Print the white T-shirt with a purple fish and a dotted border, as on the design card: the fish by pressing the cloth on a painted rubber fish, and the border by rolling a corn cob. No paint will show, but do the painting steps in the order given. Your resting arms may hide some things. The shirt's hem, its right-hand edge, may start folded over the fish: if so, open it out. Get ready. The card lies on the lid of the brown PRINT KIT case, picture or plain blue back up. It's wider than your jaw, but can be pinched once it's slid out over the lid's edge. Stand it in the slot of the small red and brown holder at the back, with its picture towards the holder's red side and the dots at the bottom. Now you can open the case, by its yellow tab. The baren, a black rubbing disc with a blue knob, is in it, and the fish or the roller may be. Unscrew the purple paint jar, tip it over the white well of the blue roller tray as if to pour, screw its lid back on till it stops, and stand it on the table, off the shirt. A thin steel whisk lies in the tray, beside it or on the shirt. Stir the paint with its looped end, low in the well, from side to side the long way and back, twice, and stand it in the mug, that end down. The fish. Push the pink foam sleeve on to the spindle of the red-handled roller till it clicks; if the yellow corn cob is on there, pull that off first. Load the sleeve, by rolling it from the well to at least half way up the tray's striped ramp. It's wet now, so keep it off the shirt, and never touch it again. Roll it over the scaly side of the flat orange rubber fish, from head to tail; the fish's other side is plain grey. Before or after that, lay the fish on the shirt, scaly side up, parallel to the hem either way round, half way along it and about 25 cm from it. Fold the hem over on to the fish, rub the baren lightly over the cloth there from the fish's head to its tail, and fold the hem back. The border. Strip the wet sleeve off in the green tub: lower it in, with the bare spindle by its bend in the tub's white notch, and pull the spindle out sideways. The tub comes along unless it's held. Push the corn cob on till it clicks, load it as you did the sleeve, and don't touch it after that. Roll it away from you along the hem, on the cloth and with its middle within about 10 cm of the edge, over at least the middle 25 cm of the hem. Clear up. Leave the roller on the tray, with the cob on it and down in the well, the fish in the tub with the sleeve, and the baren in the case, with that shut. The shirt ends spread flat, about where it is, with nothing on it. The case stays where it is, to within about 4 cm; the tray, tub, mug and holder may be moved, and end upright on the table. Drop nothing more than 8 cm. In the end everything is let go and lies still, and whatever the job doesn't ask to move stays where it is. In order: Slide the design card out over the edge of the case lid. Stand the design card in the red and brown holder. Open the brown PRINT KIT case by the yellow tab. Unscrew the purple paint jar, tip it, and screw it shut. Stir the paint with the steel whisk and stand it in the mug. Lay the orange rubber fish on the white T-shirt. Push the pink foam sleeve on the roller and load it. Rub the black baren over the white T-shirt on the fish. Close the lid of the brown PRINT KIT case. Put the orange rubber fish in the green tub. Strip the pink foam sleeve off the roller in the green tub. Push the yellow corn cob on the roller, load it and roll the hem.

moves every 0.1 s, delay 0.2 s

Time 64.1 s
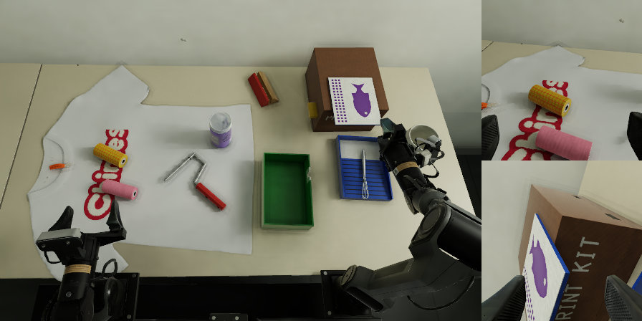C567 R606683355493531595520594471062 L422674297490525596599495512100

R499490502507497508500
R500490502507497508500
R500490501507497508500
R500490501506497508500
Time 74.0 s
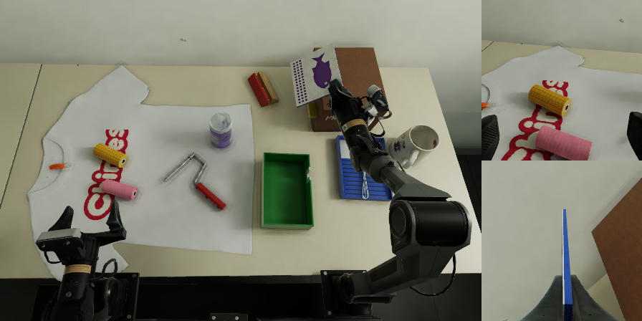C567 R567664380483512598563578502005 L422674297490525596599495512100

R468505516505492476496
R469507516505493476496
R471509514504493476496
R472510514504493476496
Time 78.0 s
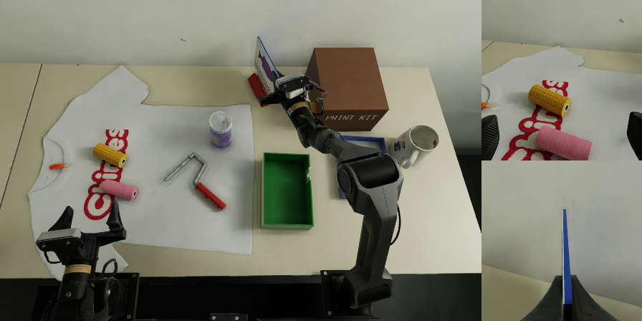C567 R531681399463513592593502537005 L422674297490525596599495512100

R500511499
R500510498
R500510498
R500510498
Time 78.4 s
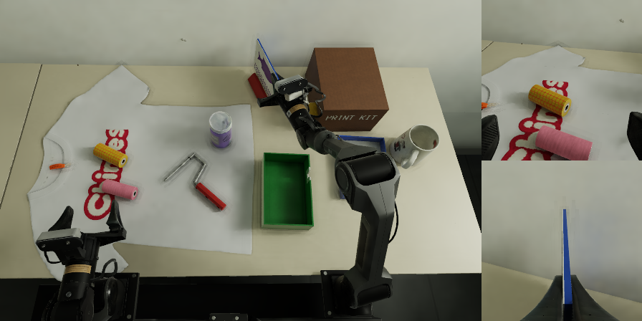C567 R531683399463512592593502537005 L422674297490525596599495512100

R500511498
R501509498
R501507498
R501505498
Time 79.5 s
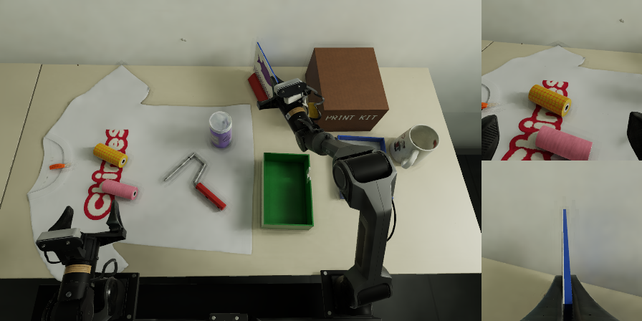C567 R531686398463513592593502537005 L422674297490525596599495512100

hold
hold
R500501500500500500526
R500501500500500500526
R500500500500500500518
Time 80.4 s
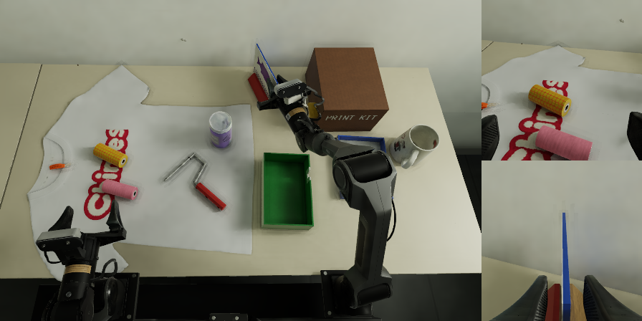C567 R531686398463513592593502537029 L422674297490525596599495512100

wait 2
R505497489
R509495478
R513488467
R515480464
R512480475
R519473477499504500500
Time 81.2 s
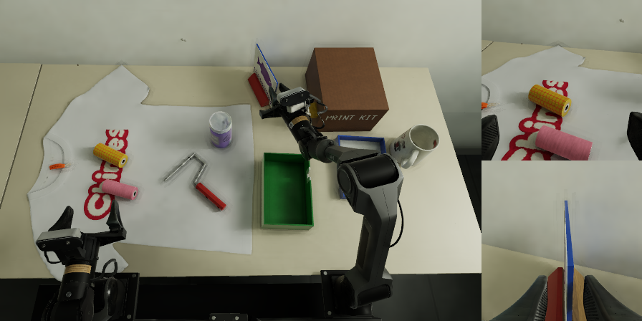C567 R534687389463515592593503537029 L422674297490525596599495512100

R526467475496507499500
R533471472493509498500
R538481473492511498500
R539491474491511498500
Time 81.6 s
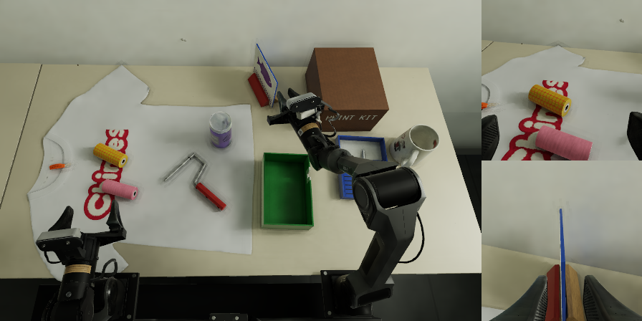C567 R542677379469519593595504531029 L422674297490525596599495512100

R537506475489512497500
R535516477489512497500
R531521480490511498500
R525528485491511498500
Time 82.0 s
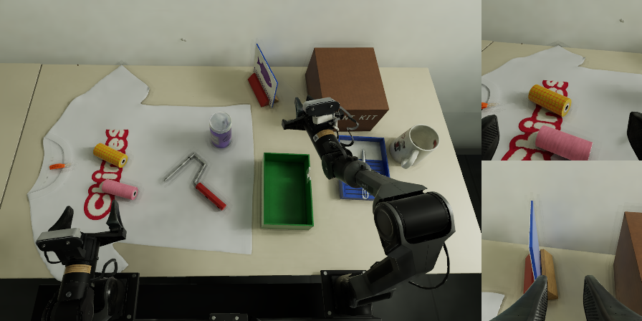C567 R551678372480529594598505520029 L422674297490525596599495512100

R519531489492510498500
R514532492492509498500
R509528495494507498500
R506523496495505498500
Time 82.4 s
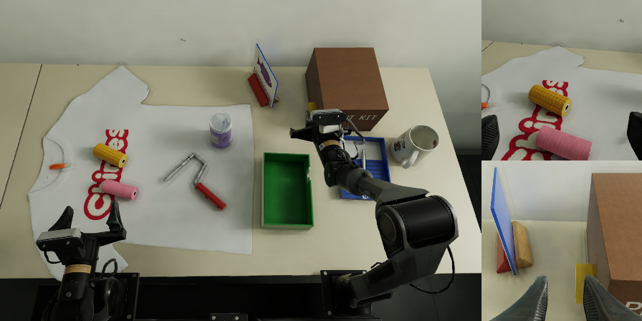C567 R559687367492538592600504507029 L422674297490525596599495512100

R504519498497504499500
R503517498497504499500
R503515498497503499500
R502512498498502499500
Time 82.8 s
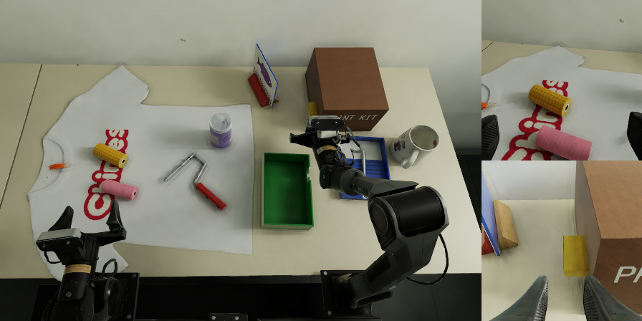C567 R561695366497543590600504501029 L422674297490525596599495512100

R502510498498502499500
R502509499
R502509499498502499500
R502510499
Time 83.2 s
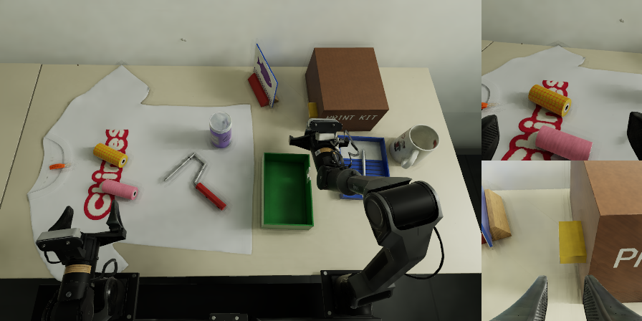C567 R561698366500545589600504499029 L422674297490525596599495512100

R501507499
R500504500
hold
hold
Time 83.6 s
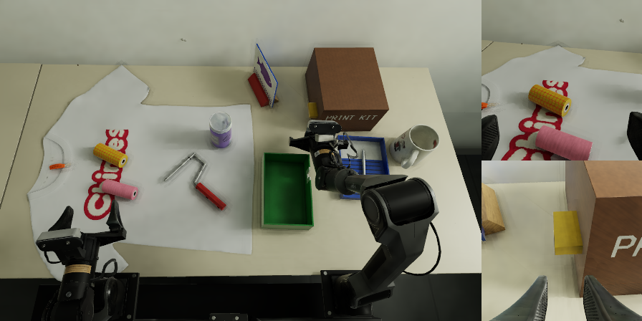C567 R562700366501546589600503497029 L422674297490525596599495512100

hold
R499507508500500499470
R499513516500500499470
R499513524500500499485
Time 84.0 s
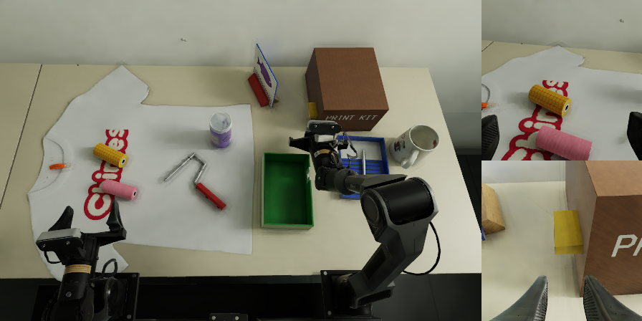C567 R562701366502547588600503497015 L422674297490525596599495512100

R499508529
R500503531
R501501530
R502487519501499500500
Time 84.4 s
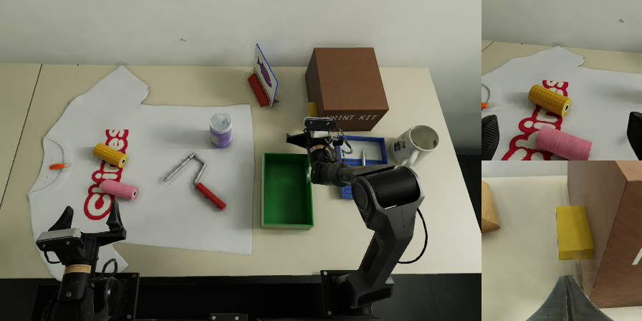C567 R561706373502547588600503496000 L422674297490525596599495512100

R504472510502498499500
R511452505505499499500
R516435506509500499500
R525428506511502499500
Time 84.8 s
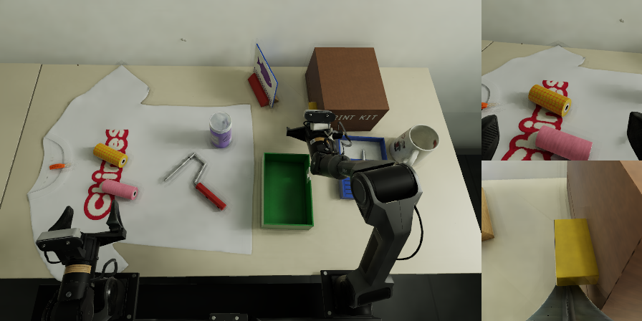C567 R562703376502549587600503497000 L422674297490525596599495512100

R531427506512503499500
R537431506512505498500
R542434505511506498500
R547438506511507498500
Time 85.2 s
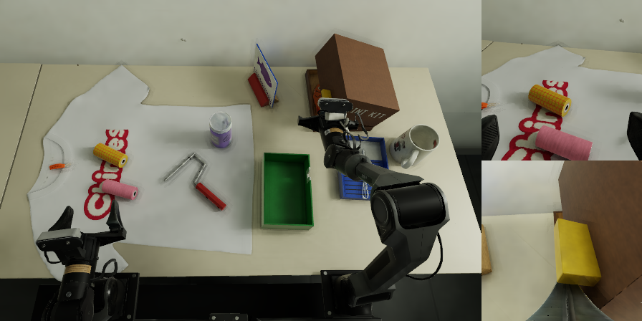C567 R570685376505542591600503494000 L422674297490525596599495512100

R552441506511508498500
R553450505511509497500
R552459504509509498500
R546467503507508498500
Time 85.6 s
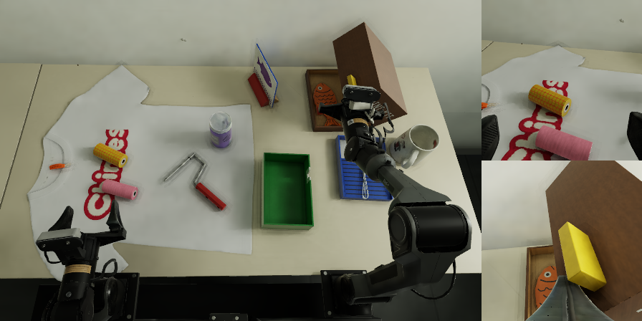C567 R584670378512533594599502487000 L422674297490525596599495512100

R546474502507508499500
R547478501506508499500
R546480501506508499500
R548485501505508498500
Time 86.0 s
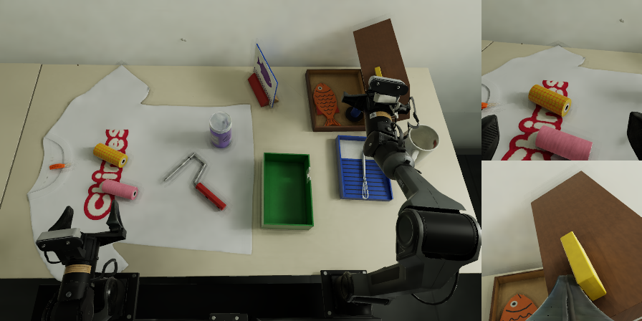C567 R597662379520526594598502478000 L422674297490525596599495512100

R546489501505507498500
R542491501505506498500
R532493501504505498500
R527495501503504498500
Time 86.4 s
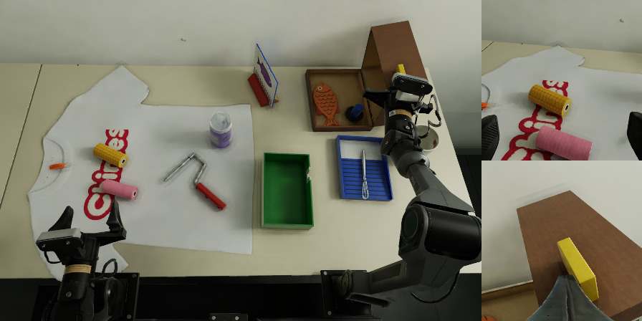C567 R611659379528522593596502471000 L422674297490525596599495512100

R524497502503504499500
R522497502503503499500
R519498501503503499500
R516498501502502499500
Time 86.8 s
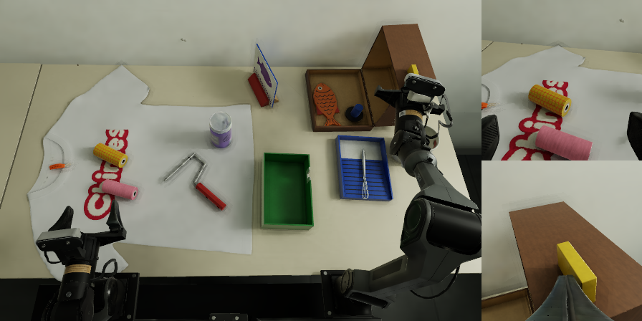C567 R618659379532519593594503467000 L422674297490525596599495512100

R515499501
R515499501501502499500
R514499501
R514499501
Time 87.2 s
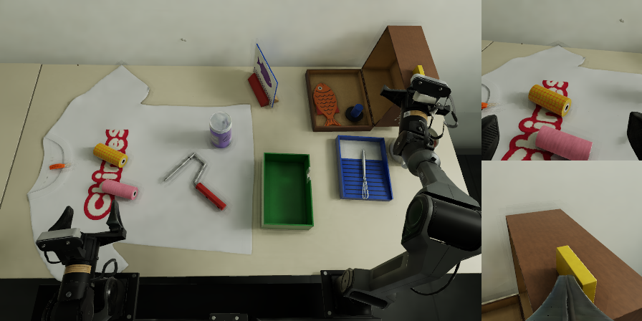C567 R622659379534517593594503465000 L422674297490525596599495512100

R511500501
R508500501
R506500501
R505499501
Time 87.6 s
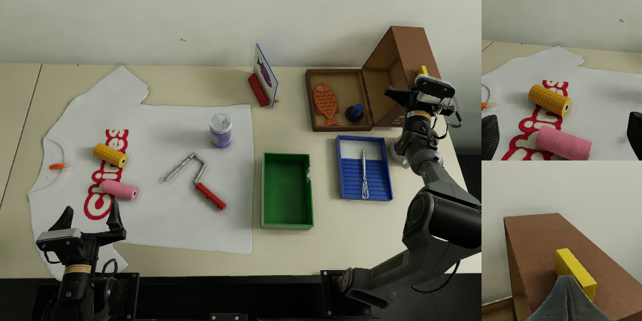C567 R624659379535516592593503464000 L422674297490525596599495512100

R505499501
R503499500
R502500500
hold
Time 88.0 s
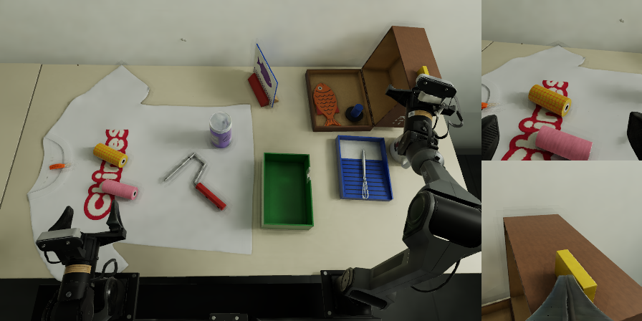C567 R625659380535516592593502464000 L422674297490525596599495512100

hold
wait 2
R496498490 L500500502495500500488
R491497481 L500499504491500499488
R486495470 L499499509484500499494
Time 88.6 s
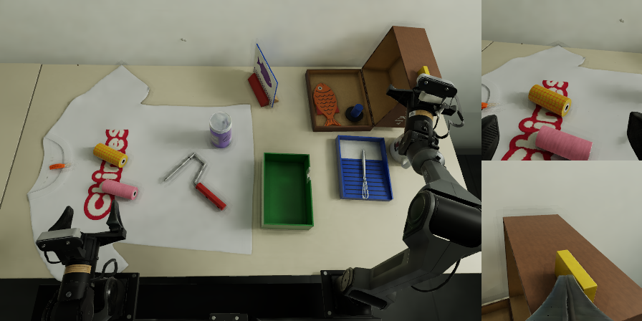C567 R625659379535516592593502464000 L422674297490527596599496512092

R482493464 L499500514480500498500
R486491475 L498503519478500497500
R490491487503500499500 L498505522477500497500
R494492496503500499500 L498509524476500497500
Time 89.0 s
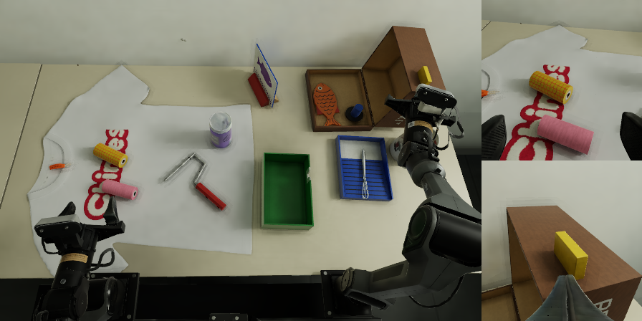C567 R622659370535518592593502464000 L422674301490544589599497512089

R495494498 L498513526476500497500
R495494498 L508514529480502497500
R495494498 L518513532483505498500
R496495499 L529507530490508500500
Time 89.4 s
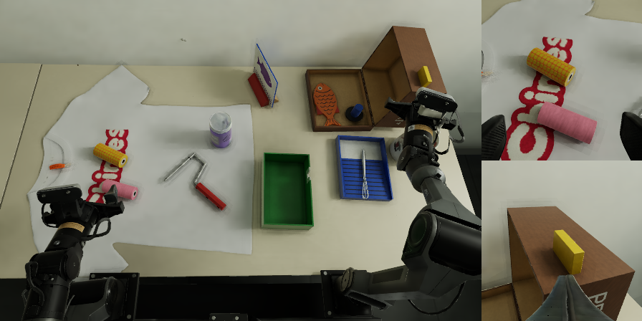C567 R622658369536517592593502463000 L422678309492566575599497513089

R498497499 L534502528495509501500
L537499526498510501500
L525498519499507500500
L526497519500507500500
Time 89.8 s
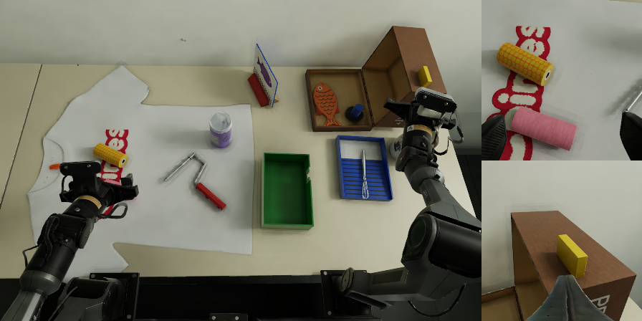C567 R621657369536516592593502463000 L431680317499573568600498504089

L531498521499508501500
L539497526500510500500
L528497520500508500500
L528498519500508500500
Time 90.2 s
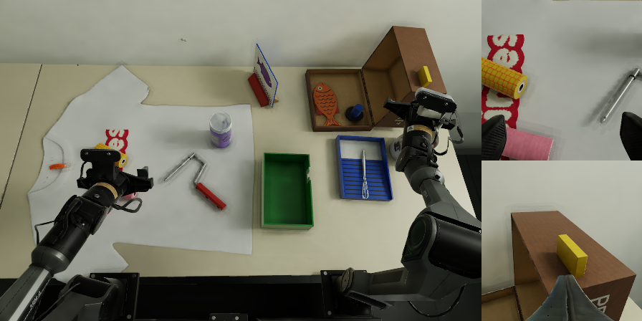C567 R621657369536516592593502463000 L442680324505575566600499494089

L532498521500509501500
L539498524499511501500
L529498518500508500500
L529498518500508500500
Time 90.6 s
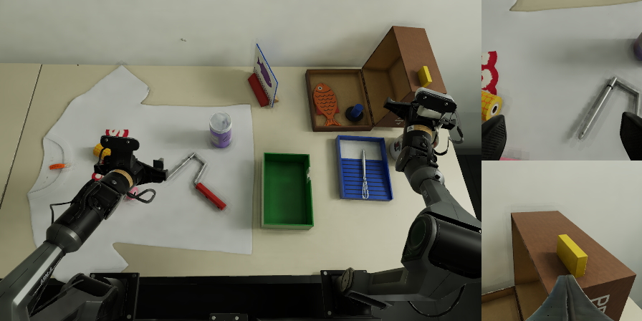C567 R621657369536516592593502463000 L450679330510575565599499486089

L533499520499509500500
L540498524499511500500
L529499517499508500500
L530500516499508500500
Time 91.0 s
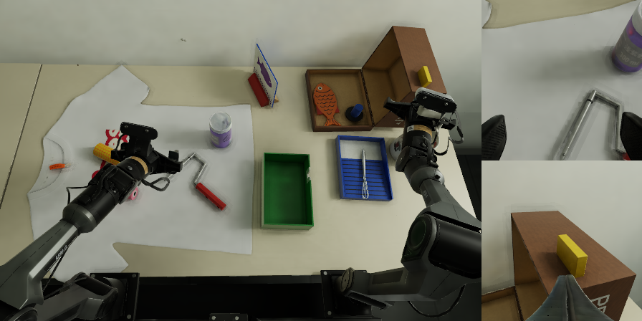C567 R621657369536516592593502463000 L459678336515575564597500476089

L533500518499509500500
L540500522498510500500
L529500515499508500500
L529502515498508501500
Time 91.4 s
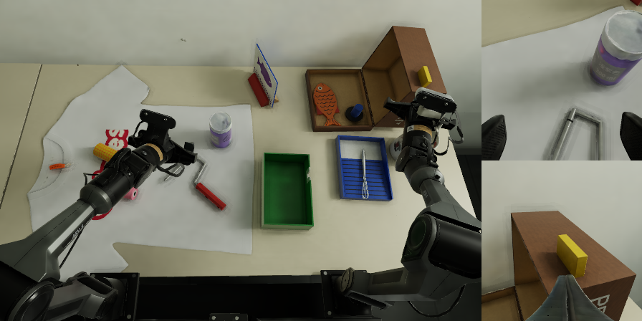C567 R621657369536516592593502463000 L469678343521576562594500467089

L531502516498508501500
L534502518498509501500
L529502514498508501500
L524502511498507501500
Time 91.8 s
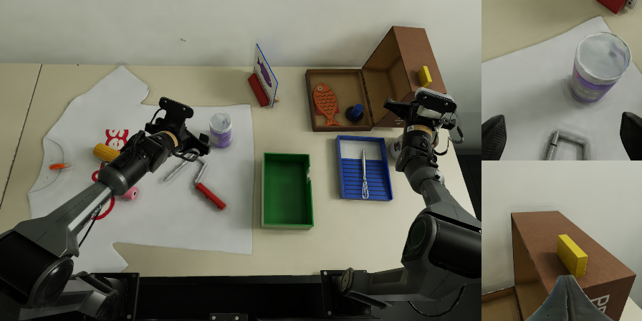C567 R621657369536516592593502463000 L478677349526576560591501459089

L521502508497506500500
L519502507498505500500
L517502506498504500500
L515503505498504500500
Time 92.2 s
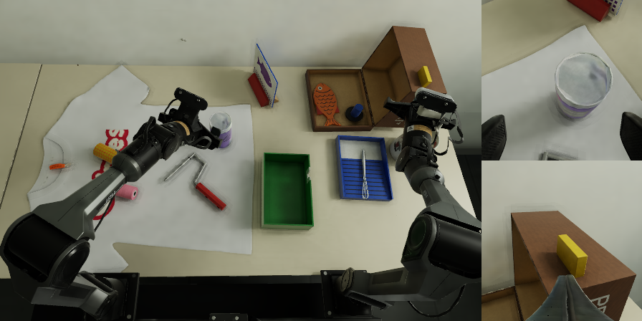C567 R621657369536516592593502463000 L484677353530577557588501453089

L513503504498503500500
L512503503498503500500
L512502503498503500500
L512502503499503500500
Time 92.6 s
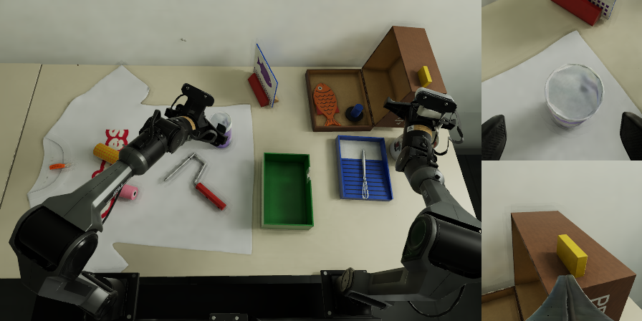C567 R621657369536516592593502463000 L487677355531577556587501451089

L510502501
L507503499
L506502499
L505502499
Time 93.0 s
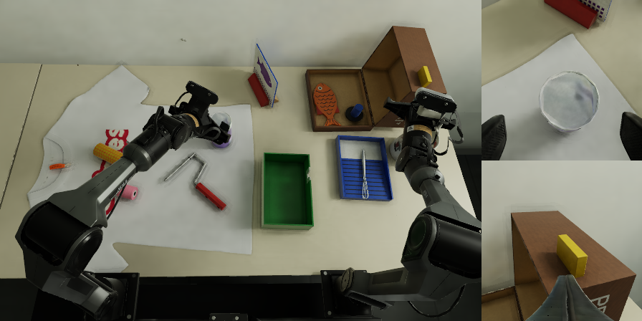C567 R621657369536516592593502463000 L489677356532577555586501449089

L505502499
L505502499
L504502499
L502501499
hold
